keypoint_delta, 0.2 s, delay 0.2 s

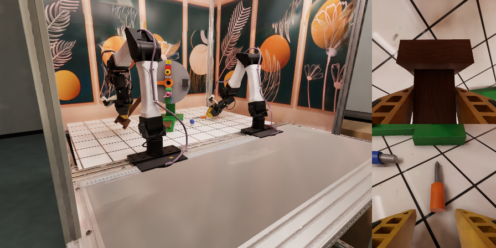R 150 301 1337, -80 60 -6, -5 3 100, 47. L -288 219 977, 8 98 17, -2 -16 99, 44. Camera 328, 0 26 96, 100 0 0

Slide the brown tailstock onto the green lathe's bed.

R493457479505503491496495504 L554507485570490477569481498
